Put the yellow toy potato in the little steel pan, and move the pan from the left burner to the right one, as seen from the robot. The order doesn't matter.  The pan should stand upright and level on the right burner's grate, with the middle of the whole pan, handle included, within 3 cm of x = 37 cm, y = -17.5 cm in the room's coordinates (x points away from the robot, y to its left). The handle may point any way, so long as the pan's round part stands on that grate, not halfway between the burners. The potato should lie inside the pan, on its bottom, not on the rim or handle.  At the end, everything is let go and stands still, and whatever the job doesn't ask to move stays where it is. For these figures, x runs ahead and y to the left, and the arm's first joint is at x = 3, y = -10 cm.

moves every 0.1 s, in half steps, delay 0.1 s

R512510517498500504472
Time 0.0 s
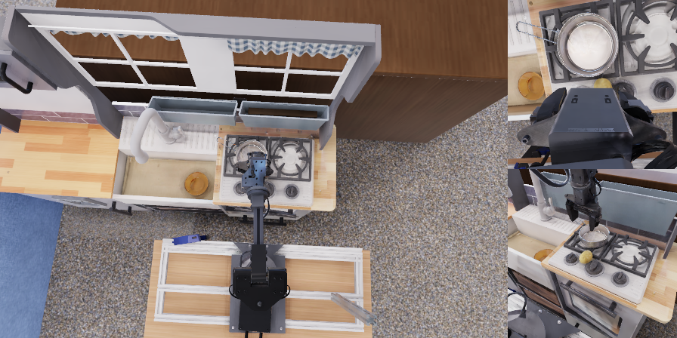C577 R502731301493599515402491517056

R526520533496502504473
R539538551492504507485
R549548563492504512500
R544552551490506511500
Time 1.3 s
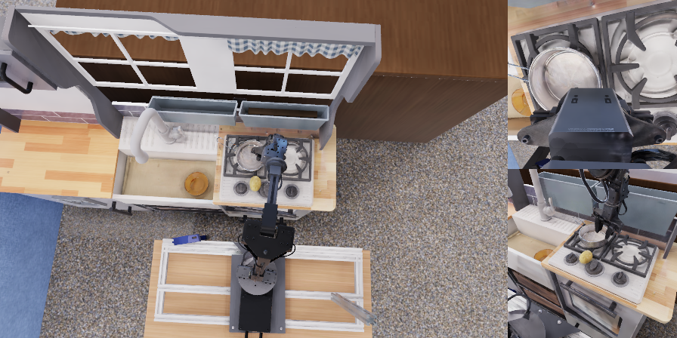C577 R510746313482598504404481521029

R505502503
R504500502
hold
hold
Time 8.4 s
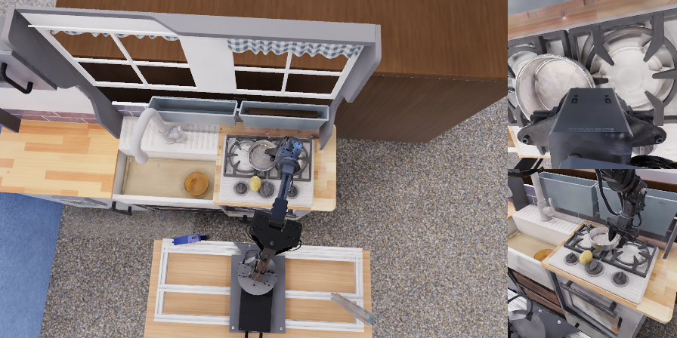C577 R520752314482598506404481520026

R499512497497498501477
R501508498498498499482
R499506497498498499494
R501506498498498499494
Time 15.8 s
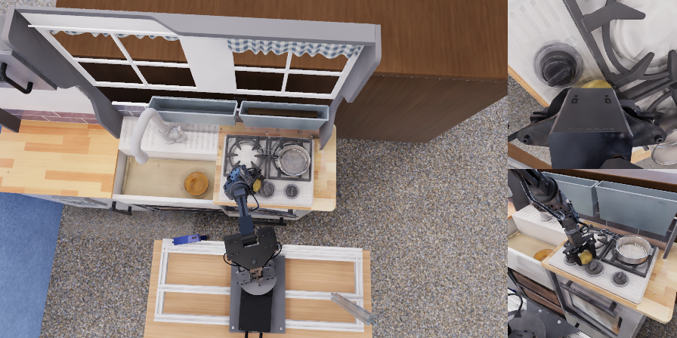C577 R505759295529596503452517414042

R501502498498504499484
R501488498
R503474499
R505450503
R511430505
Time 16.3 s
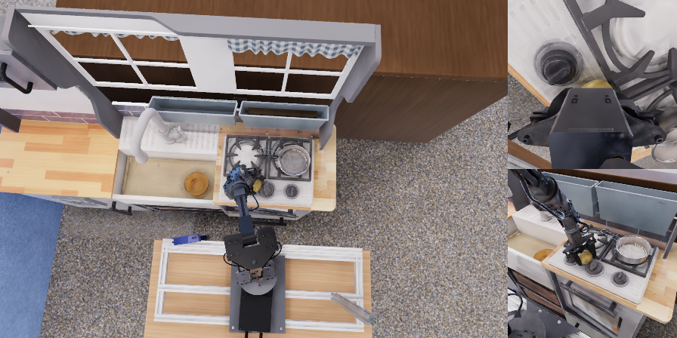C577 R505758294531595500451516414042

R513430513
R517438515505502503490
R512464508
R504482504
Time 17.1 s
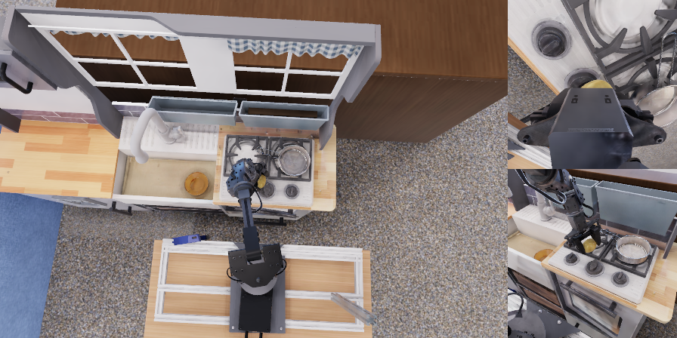C577 R508746296531595500451516414042

R500496500
hold
hold
hold
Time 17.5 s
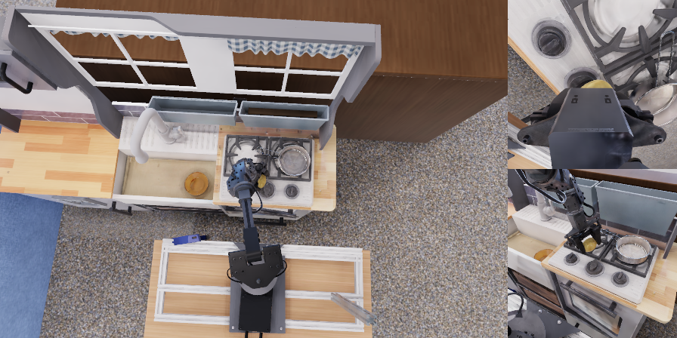C577 R508746296531595500450516415042

hold
R516492512501500507490
R535486524502500514490
R564484538502506519490
R581486547500508522490
R594496554499510524490
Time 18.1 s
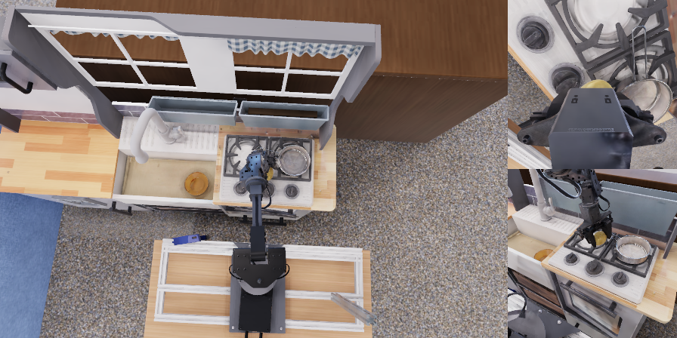C577 R515741302519598503451512414042

R598516551496510525490
R576542536498508521490
R554564522496508518490
R527566509495504511490
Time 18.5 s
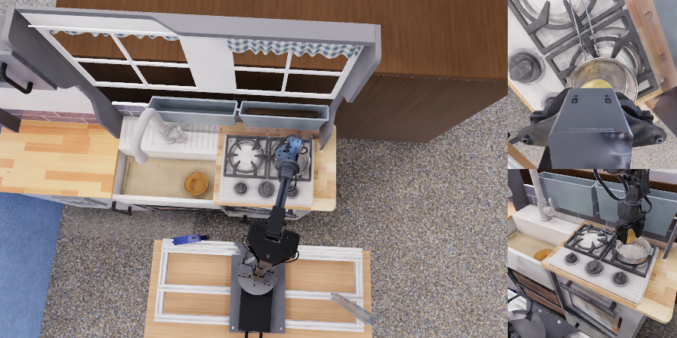C577 R531744311503600501447502416042

R513558506
R503538499
R499524497
R500514500500500500514
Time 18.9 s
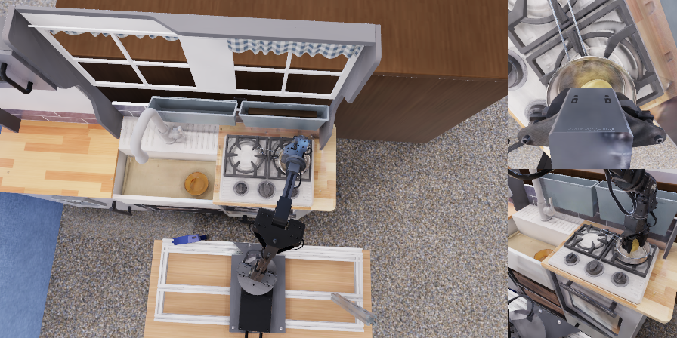C577 R533752313500600501446501416042

R499512497500500500509
R499512497500500500505
R499510497
R500508500
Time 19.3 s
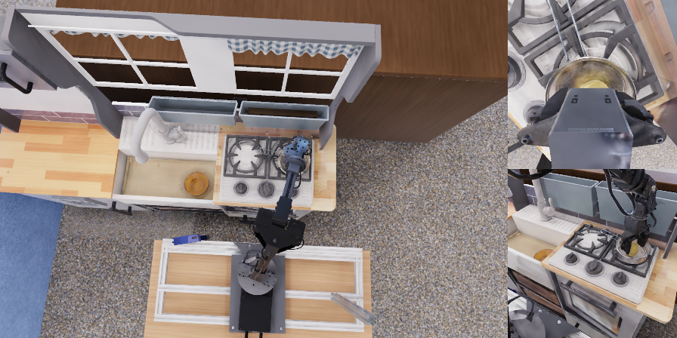C577 R533752313500600502446502416050

R499510497
R499508497
R500504500
hold
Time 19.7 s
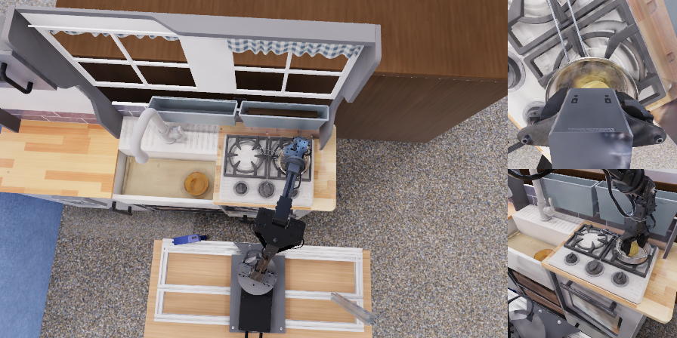C577 R533753313500600501446501416050

hold
R500480500
R500460500
R496432489500500500506
R495414478500500500506
R495422475
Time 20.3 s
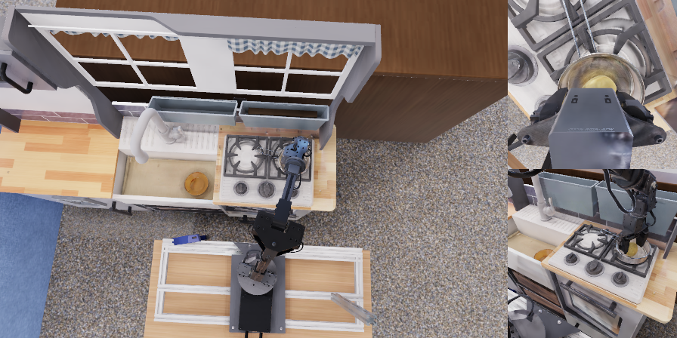C577 R532748310499600498446498416054

R494440472
R495466479
R498484490
R501496494
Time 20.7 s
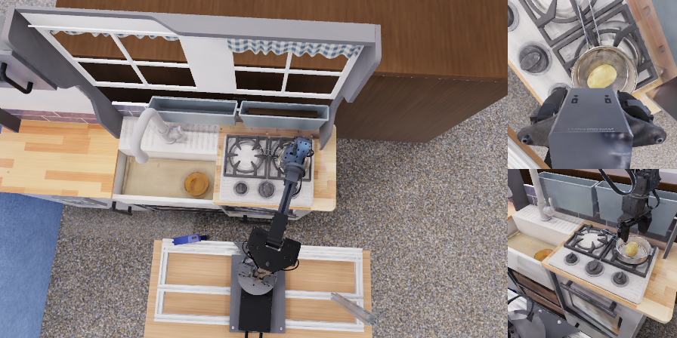C577 R532737308501600502446502416055

R498496495
R497494496
R500494496
R500496496
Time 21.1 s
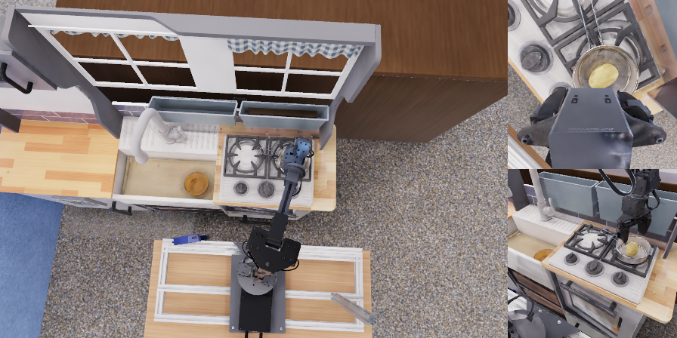C577 R532737308500600501446501416055

hold
hold
hold
hold
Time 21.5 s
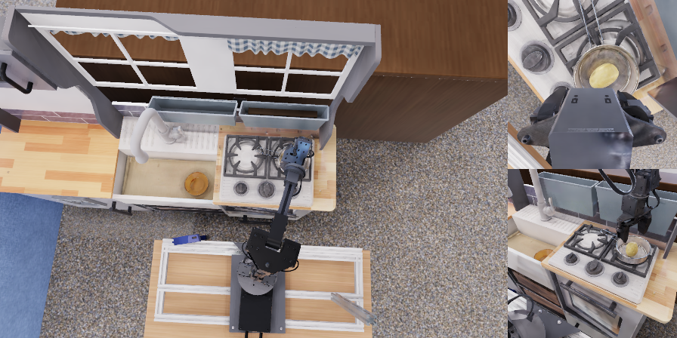C577 R532737307500600501446501416055

hold
hold
hold
hold
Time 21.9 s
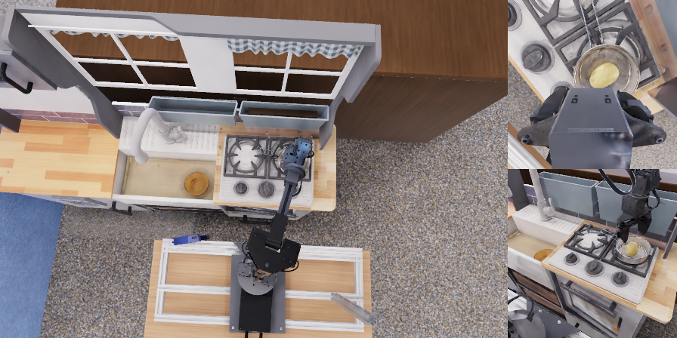C577 R532737307500600501445501416055

hold
hold
hold
hold
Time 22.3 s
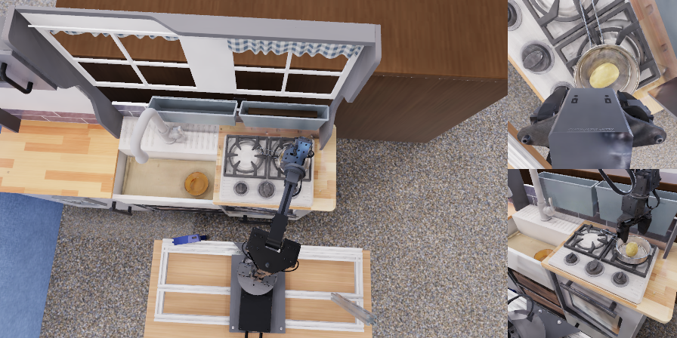C577 R532737307500600501445501416055

hold
hold
hold
hold
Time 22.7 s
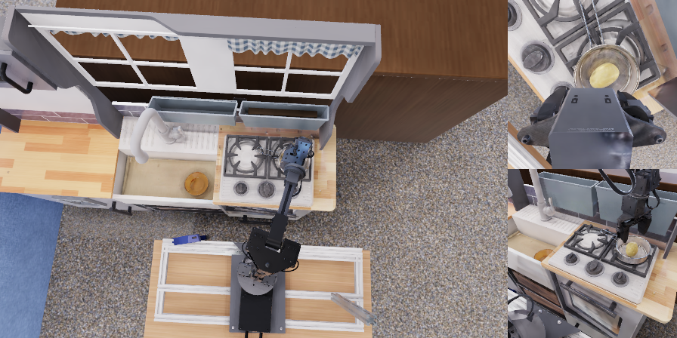C577 R532737307500600501445501416055

done
